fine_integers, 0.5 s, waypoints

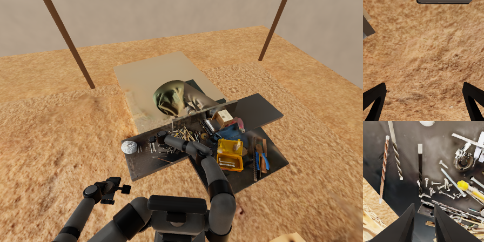R 475 122 83, 2 -1 -100, 100 2 2, 23. L 125 370 140, 1 0 -100, -100 0 -1, 89. Camera -117 -14 1102, 64 3 -77, 6 -100 1
47530,12193,8348,21900,22236,98,2311,12536,37021,14015,-22122,22155,-90,8922

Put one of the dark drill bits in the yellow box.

46943,14747,1407,21979,22357,23,2368,12541,37001,14017,-22119,22160,-93,8922
